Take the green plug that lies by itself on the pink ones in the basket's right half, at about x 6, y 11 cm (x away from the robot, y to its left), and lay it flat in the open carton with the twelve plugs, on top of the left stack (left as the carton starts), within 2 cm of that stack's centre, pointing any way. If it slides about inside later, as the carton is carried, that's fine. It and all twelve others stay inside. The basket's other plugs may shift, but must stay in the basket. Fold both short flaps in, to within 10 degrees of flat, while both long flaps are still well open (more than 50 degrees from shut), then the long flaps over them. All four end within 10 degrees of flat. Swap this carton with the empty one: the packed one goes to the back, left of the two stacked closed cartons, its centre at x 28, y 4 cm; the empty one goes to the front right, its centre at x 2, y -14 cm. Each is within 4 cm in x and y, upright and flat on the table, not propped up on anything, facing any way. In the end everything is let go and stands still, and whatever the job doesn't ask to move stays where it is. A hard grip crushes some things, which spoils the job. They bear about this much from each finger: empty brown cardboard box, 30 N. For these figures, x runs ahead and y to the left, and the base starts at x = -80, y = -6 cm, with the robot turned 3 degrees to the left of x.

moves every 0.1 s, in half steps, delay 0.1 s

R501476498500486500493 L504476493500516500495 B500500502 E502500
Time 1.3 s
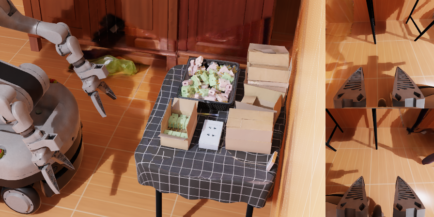C539 R409873600545588486473499404119e301764642 L443873713547587487471502404119e334764756 E500533

R505452495500470500493 L507454488502532499495
R501444489500464500489 L513442494504538499492
R499444488498464501493 L514442498504540499495
R496444487498464501489 L515440496504540499492
R499442488498464501492 L515440494504538499494
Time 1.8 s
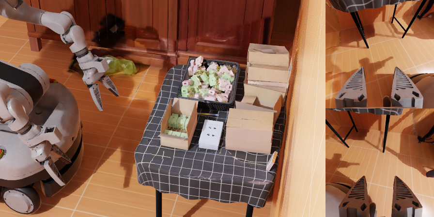C539 R411860600548588499499500400102e296764627 L444861709541588475445502417108e342760769 E500533

R500442485498464501489 L517440493504538499492
R503442487498464501493 L517440493504540499494
R504440486498464501489 L519440495504540499492
R509438487499462498492 L519438495504538499494
R509438487498462499489 L520436490501538498492
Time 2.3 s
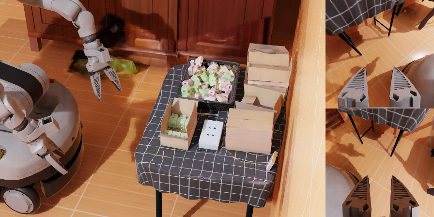C539 R410846599545588515531501405082e294759604 L445848705529589464419502441094e358749783 E500533

R506438486498464499493 L522436490501540498494
R509436487499464498489 L520436490501540498492
R509438487499464498492 L523436494503538497494
R508440485498464499489 L521438492503538497492
R509440487498464499493 L525436491501538498495
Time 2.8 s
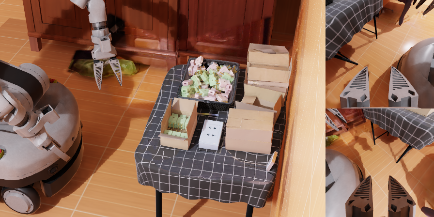C539 R411831598538588530560501420061e298748585 L446833701514589457404502473080e374735790 E500533

R509438487499464498489 L527436493501538498492
R509436487499464498493 L527434493503538497494
R511436487499464498489 L526434491503538495492
R513436486499464496492 L528432488501538496494e557438490
R514434484499464496489e542444457 L526434489501538498492e560436485
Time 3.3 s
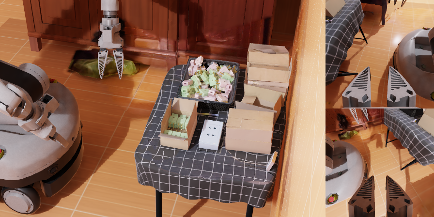C539 R412816597527587541582502443041e306738574 L447820698497590456400501508067e387723788 E500533

R512436484498464499493e546442458 L535424492501536496494
R519426472496466495489 L531426485499538496492
R522424481498466494492 L524434483499538498494
R515434487499464496489 L526430482499538496492
R524422481498464494493 L542416486500538492494
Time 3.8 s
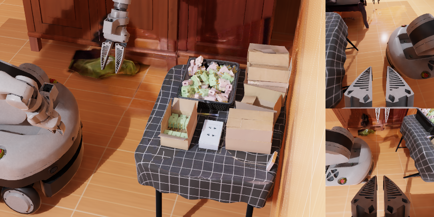C539 R411804597510587549596504473021e317727567 L447807695480590461410498543053e402708781 E500533

R537406467497466490490 L544410486500538492492e564378445
R541396468499464488494 L548406478498536492495
R541390470499460488489e575368479 L553402473495536491492
R541382470499456488493e586354489 L541410474496540493494
R540398470497468488500e567382494 L534434480498524492500
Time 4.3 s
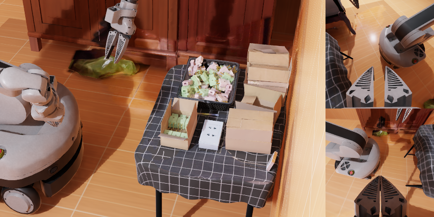C539 R410795596496585552600505499000e329708561 L450793693467590470429497570039e415684767 E500533

R538416465494478487500e543412496 L532456481497508490500
R538436471494490487500e520446499 L507488494
R525466491498498492500
R506490500
hold
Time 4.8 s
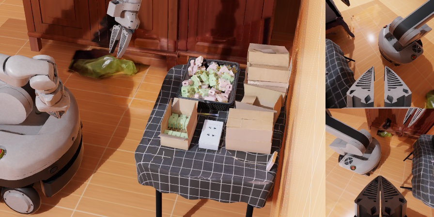C539 R415783592495587550599500511000e337695560 L454787691468591472434500575038e418676759 E500533

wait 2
B505500500
B510500500
B515500501
B519500501
B521500501
B521500500
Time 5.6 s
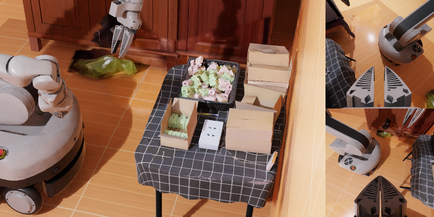C539 R418783591495587550599500511000e339695559 L456787690469591472434500575038e420676759 E500533

B522500500
B522500501
B522500501
B522500501
B522500501
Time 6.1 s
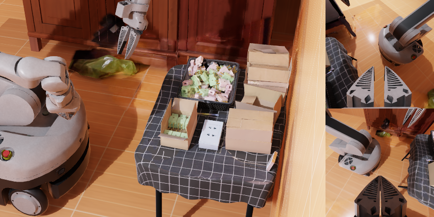C539 R423783590495587550599500511000e345695557 L462787689469591472434501575038e426676757 E500533

B521500500
B521500500
B521500501
B522500501
B522500501
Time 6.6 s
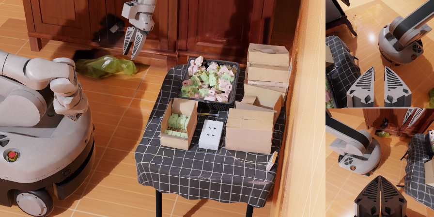C539 R430783588495587550599500511000e352695556 L468787687469591472434501575038e432676756 E500533

B522500501
B522500500
B522500500
B522500501
B522500501
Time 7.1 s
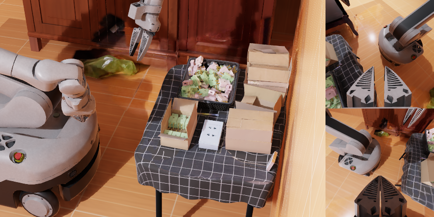C539 R436783587495587550599500511000e358695554 L474787686469591472434501575038e438676754 E500533

B522500501
B522500500
B522500500
B521500501
B521500501
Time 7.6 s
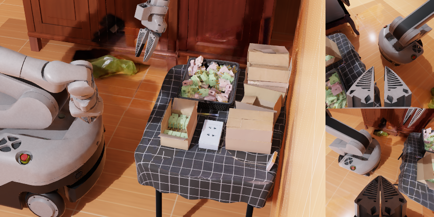C539 R442783585495587550599500511000e364695552 L481787684469591472434501575038e444676752 E500533

B521500501
B522501500
B522501500
B522501501
B522501501
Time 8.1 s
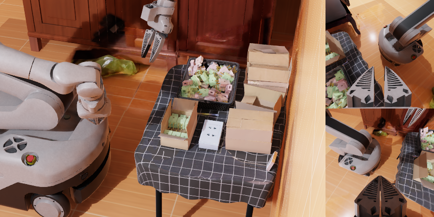C539 R448783583495587550599500511000e370695551 L487787683469591472434501575038e450676751 E500533

B522501500
B522501500
B522501501
B522501501
B522501501
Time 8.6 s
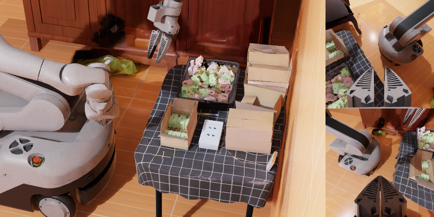C539 R454783582495587550599500511000e376695549 L493787681469591472433501575038e456676749 E500533

B522501500
B521501501
B521501501
B521501500
B522501500
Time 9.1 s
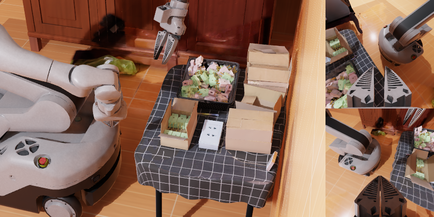C539 R461783580495587550599500511000e383695547 L499787679469591471433501575038e462676748 E500533

B522501501
B522501501
B522501501
B522501501
B522501501
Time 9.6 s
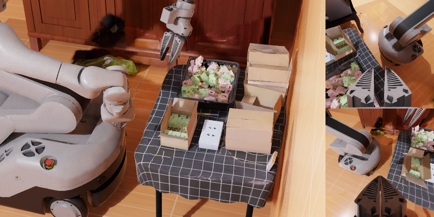C539 R467783579495587550599500511000e389695546 L505787678469591471433501575038e468676746 E500533

B522501501
B522501500
B522501500
B522501501
B522501501
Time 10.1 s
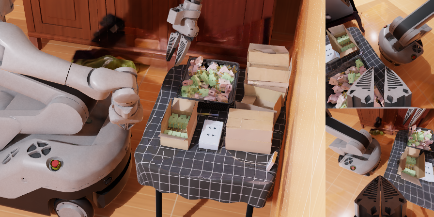C539 R473783577495587550599500511000e395695544 L511787676469591471433501574038e474676744 E500533

B522501501
B521501500
B521501500
B521501501
B522502501
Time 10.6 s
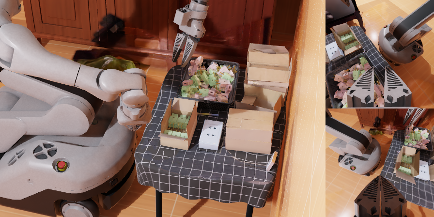C539 R479783575494587550599500511000e401695542 L517787675469591471433501574038e480676743 E500533

B522502500
B522502500
B522501501
B522501501
B522501501
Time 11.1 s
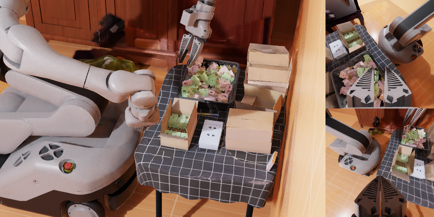C539 R485783574494587550599500512000e407695541 L523787673469591471433501574038e486676741 E500533

B522501501
B522501501
B522501500
B522501501
B521501501
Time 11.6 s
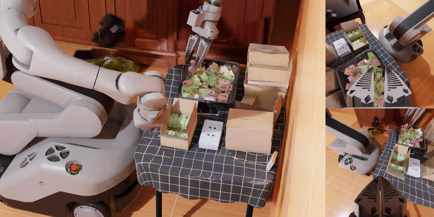C539 R491783572494587550599500512000e414695539 L529787672469591471433501574038e492676740 E500533

B521501501
B521501500
B522501500
B522501501
B522501501
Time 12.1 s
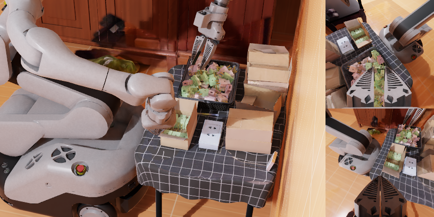C539 R497783571494587550599500512000e420695537 L535787670469591471433501574038e498676738 E500533

B522501500
B522501501
B522501501
B522501501
B522502501
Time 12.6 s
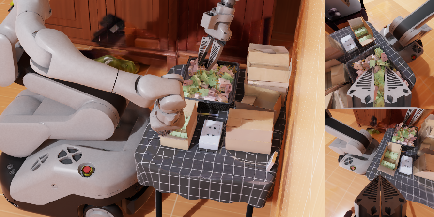C539 R504783569494587550599500512000e426695536 L541787669469591471433501574038e504676737 E500533

B522502500
B522502500
B517501501
B512501501
B507501500
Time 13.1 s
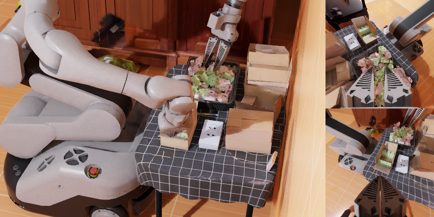C539 R510783568494587550599500512000e432695534 L547787668469591471433501574038e510676735 E500533

hold
hold
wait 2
L494502493501502502500e502500491
L477510475502506506500e509498471
L456520458503510510500e514494445
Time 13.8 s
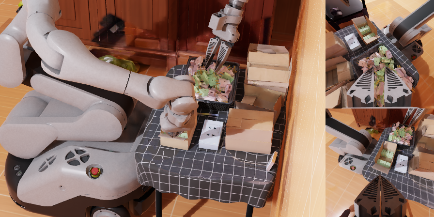C539 R511783568494587550599500512000e433695534 L547787666467590472434499575038e511676733 E500533

L447524446505512511500e515488422
L450522443506514509500e512486404
L460522448510514506500e505484393
L477518459513512501500e498482389
L498512468513510495500e489480393
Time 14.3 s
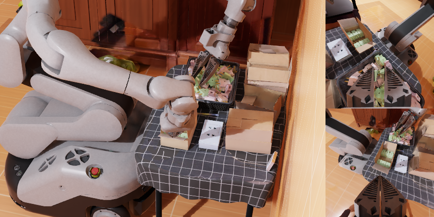C539 R511783568494587550599500512000e433695534 L533795656456588482441487580038e514674713 E500533

L516504475512508491500e484482405
L527496478509506487500e481484420
L530492482507506488500e482486439
L523490486504504491500e488492462
L511494493e494496483
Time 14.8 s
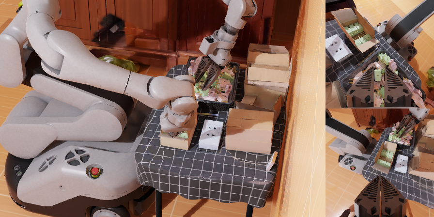C539 R511783568494587550599500512000e433695534 L537797653462592492444484581038e511671693 E500533

L503496497
L499498496
hold
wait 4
L496508499500500500495
L491520498500498500495
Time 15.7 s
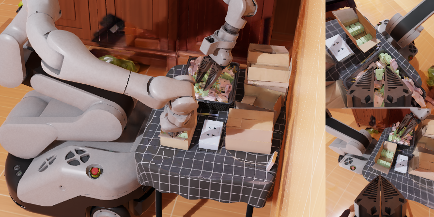C539 R511783568494587550599500512000e433695534 L538797652463593492444485581037e510670691 E500533

L490526501502498499491
L490526503502498501494
L490528503
L492530500
L492528502
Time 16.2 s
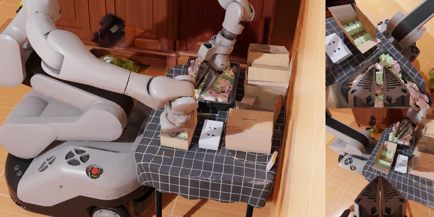C539 R511783568494587550599500512000e433695534 L535802651462592491443484581027e510673691 E500533

L495524503
L493522504
L495514505
L498508507
L500504506502500499481
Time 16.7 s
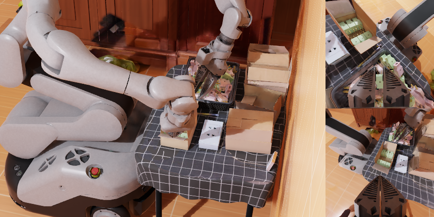C539 R511783568494587550599500512000e433695534 L534806650463592491443484580027e510675690 E500533

L500504506502500499481
L502504506501500498492
L503504503501500498494
L503504503502500499494
L503504503500500500494
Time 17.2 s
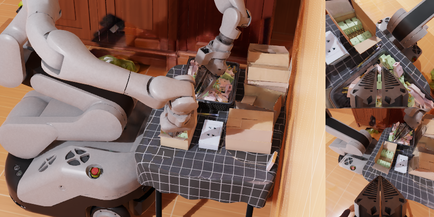C539 R511783568494587550599500512000e433695534 L534806650463593492443484580014e510674690 E500533

L501504504
L501502504
L501484504
L501464504
L497452490499492498490
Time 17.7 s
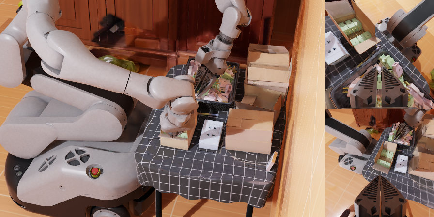C539 R511783568494587550599500512000e433695534 L533804651463592491443485581014e510672691 E500533

L492448475497486497490
L482446455494476493490
L476446440491468490490
L473444437491464490490
L473442437491464490490
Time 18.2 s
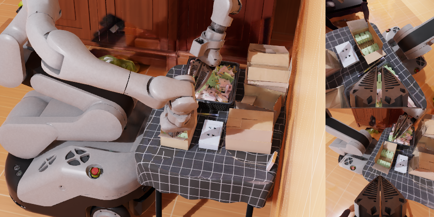C539 R511783568494587550599500512000e433695534 L528793639470593479427491568014e506655694 E500533

L474444439491466490490
L474446439491466490490
L485468467497480495490
L497488497
Le503502510
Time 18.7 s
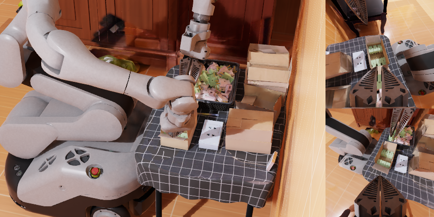C539 R511783568494587550599500512000e433695534 L522782626482593467412500548014e499639697 E500533

Le504502509
L499502502
L497502503
hold
hold
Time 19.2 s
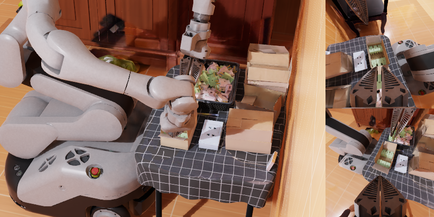C539 R511783568494587550599500512000e433695534 L523782625482593467412500548014e499639698 E500533

hold
hold
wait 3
L496506491504498499490
L493514481507494496490
L495516474509492496490
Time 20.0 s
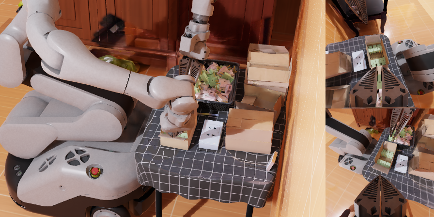C539 R511783568494587550599500512000e433695534 L522783625483593469412500547014e499639697 E500533

L494516477509492496490
L500510485505494497490
L499510488505494497490
L499512480507492496490
L495516474509492496490
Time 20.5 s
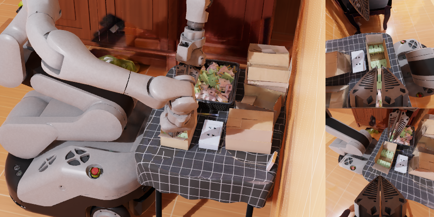C539 R511783568494587550599500512000e433695534 L520786620487596474409499542014e496640689 E500533

L498516478509492496490
L497516480509494496490
L496518478509492496490
L496518476509492496490
L496516478509492496490
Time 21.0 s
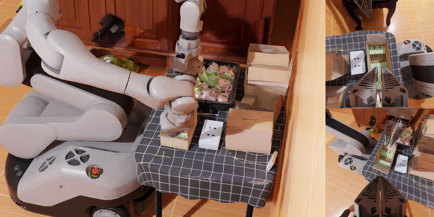C539 R511783568494587550599500512000e433695534 L518790615492598482407499536014e493643679 E500533

L496518478509492496490
L496520478509492496490
L494520477509492496490
L495516481509494496490e498528476
L495520483505496497490e507532486
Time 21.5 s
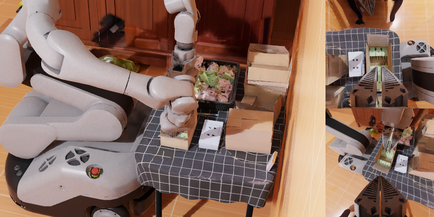C539 R511783568494587550599500512000e433695534 L517794610496599489404499529014e489648669 E500533

L499528490505494497490
L498526486505496497490
L496520485e508530490
L497520488e517528502
L501524498
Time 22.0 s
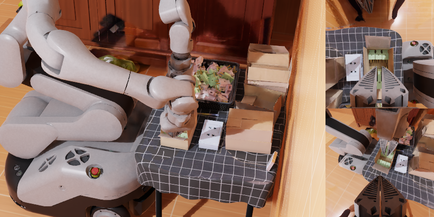C539 R511783568494587550599500512000e433695534 L515799606498600493404500527014e489655666 E500533

L501522496
L502518493
L505516495e516524506
L505514495e519524510
L502516501
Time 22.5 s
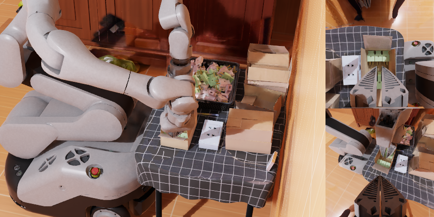C539 R511783568494587550599500512000e433695534 L515804605498600493404500527014e492660666 E500533

L504514501
L506512498
L508510498
L508506498e513516509
L505502497e513512509
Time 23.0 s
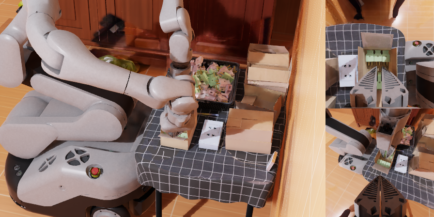C539 R511783568494587550599500512000e433695534 L515807605498600493404500527014e494663666 E500533

L503504503
L504502501500498500514
L506500498500498500512
L501500498500498500510
hold
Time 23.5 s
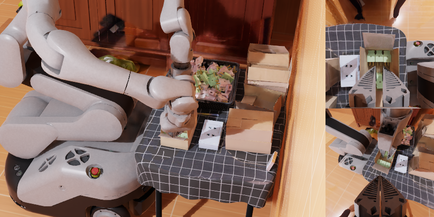C539 R511783568494587550599500512000e433695534 L516807605498600493404500526024e495664667 E500533

hold
hold
L497488488
L494474477
L496480485
L501492496
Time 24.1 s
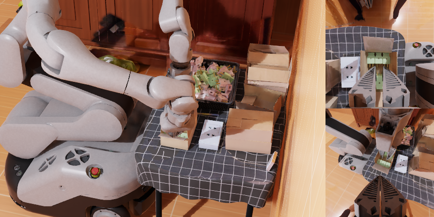C539 R511783568494587550599500512000e433695534 L515805603498600493403500526024e494664666 E500533

hold
hold
L497500488494498502488
L494502477488496503488
L490504470485494504494
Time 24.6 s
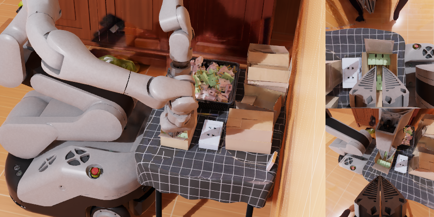C539 R511783568494587550599500512000e433695534 L515804601498600491403500525015e494664667 E500533

L490506478486496504500
L492506477486496504488
L491504471485494504488
L490504470485494504500e527518532
L493504479488496503500e521516526
